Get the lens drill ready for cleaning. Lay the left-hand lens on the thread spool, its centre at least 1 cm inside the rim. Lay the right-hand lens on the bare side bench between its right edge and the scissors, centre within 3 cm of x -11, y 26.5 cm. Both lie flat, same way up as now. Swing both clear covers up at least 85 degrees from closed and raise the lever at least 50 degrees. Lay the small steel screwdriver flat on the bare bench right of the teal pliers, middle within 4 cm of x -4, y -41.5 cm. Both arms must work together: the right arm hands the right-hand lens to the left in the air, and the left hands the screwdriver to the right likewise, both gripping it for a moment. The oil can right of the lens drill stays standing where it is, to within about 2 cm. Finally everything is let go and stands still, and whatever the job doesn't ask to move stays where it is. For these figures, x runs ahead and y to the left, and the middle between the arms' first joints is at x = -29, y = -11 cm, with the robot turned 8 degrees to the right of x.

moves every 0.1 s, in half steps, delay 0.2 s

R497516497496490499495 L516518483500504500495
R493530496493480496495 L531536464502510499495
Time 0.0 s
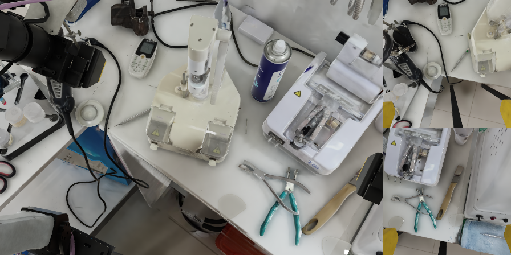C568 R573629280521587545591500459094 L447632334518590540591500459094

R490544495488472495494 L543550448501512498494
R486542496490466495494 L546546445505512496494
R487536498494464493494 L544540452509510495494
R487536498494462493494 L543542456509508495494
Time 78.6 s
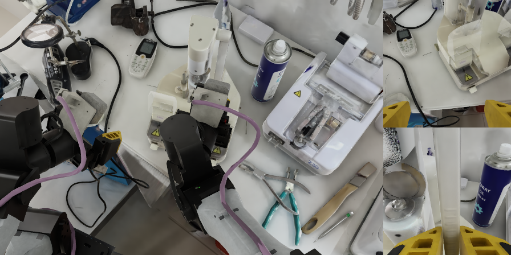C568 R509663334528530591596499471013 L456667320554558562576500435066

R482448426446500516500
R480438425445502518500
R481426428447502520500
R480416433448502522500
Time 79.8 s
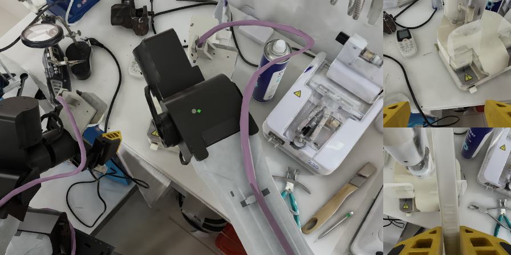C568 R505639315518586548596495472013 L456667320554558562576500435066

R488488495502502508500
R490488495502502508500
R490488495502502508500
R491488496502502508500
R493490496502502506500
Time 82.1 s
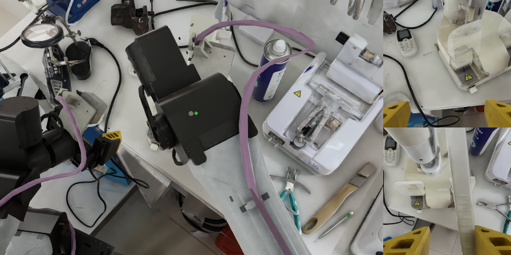C568 R502637315514586549596502471036 L456667320553558562576500435066

R502452470
R515444458507492494500
R528460454512486492500
R553494453516478489500
R559500466526472490500
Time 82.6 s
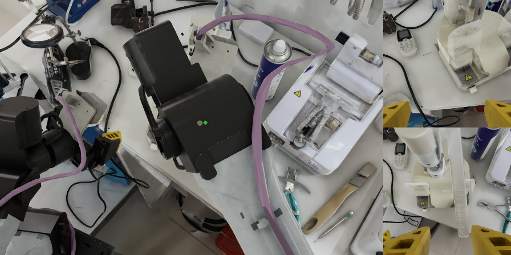C568 R503629310511584553596504474036 L456667320553558562576500435066

R559496483538468493500
R555492494543464496500
R546488501544460495500
R543486504544458495500
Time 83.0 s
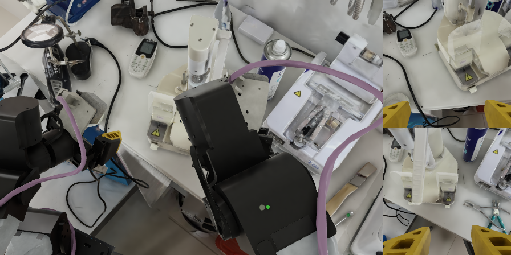C568 R515631300505577564599504487036 L456667320553558562576500435066

R519486513534466496500
R514486513532466495500
R512490513528468496500
R521500506526470495500
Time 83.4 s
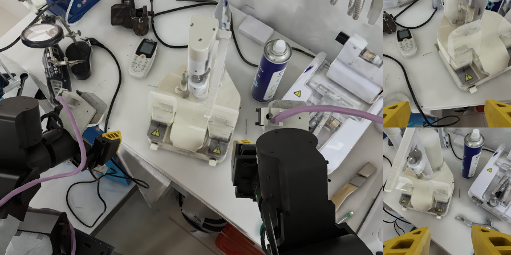C568 R523630297497565576600505500036 L456667320553558562576500435066

R510494505520476496500
R502490508520476496500
R501494510516478497500
R508500506514482498500
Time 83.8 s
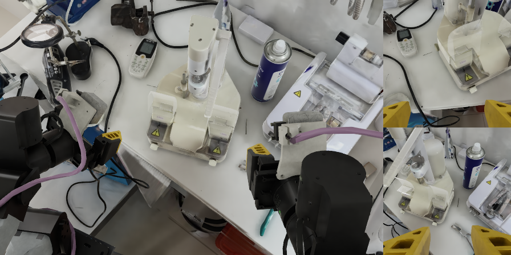C568 R527630296489557582599503511036 L456667320553558562576500435066

R507500504514484498500
R506498505514484498500
R507500504514484498500
R507500504512484499500
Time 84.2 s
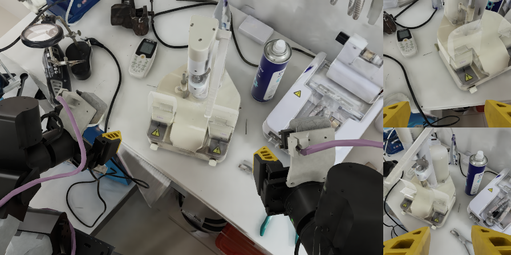C568 R529630294483551584598502518036 L456667320553558562576500435066

R502500506510486497500
R496500509506490498500
R493500510504492499500
R497504511
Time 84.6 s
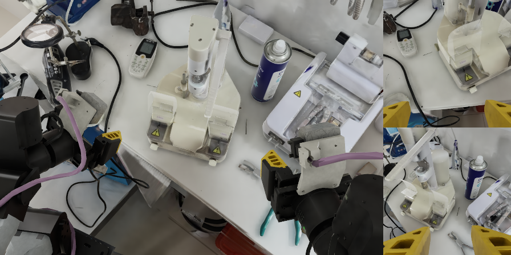C568 R531629294480547586598501522036 L456667320553558562576500435066

R499504511
R501506510
R503506510
R502504506
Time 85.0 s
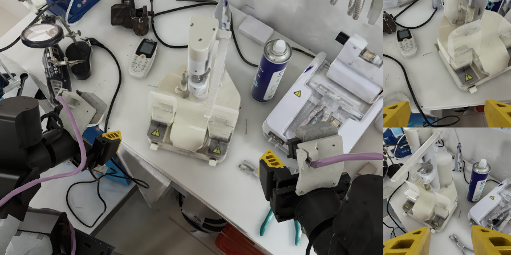C568 R530629294478546586597501524036 L456667320553558562576500435066

R501502504
hold
hold
hold
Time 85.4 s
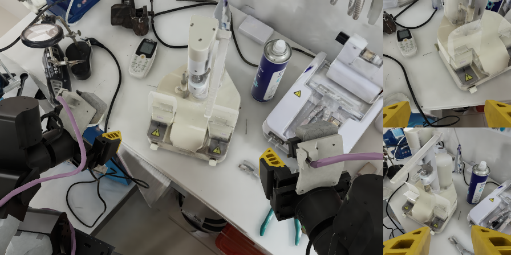C568 R530629295478545586597500525036 L456667320553558562576500435066

hold
hold
hold
hold
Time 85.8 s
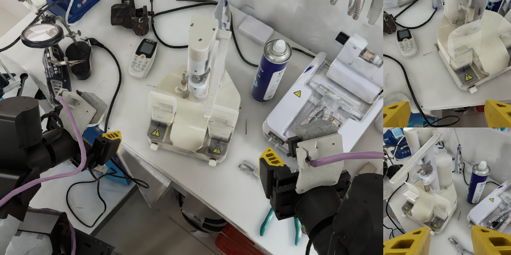C568 R530629295478545586597500525036 L456667320553558562576500435066

hold
hold
hold
hold
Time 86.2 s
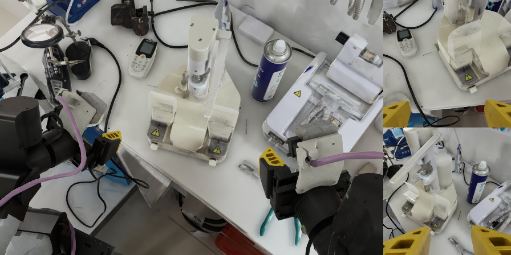C568 R530629295478545586597500525036 L456667320553558562576500435066

hold
hold
hold
hold
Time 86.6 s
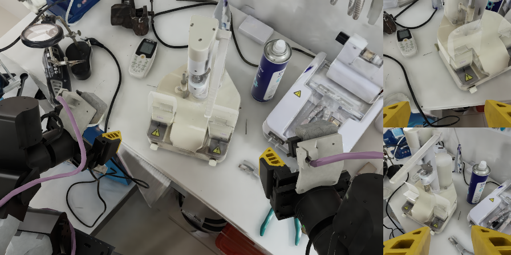C568 R530629295478545586597500525036 L456667320553558562576500435066

done
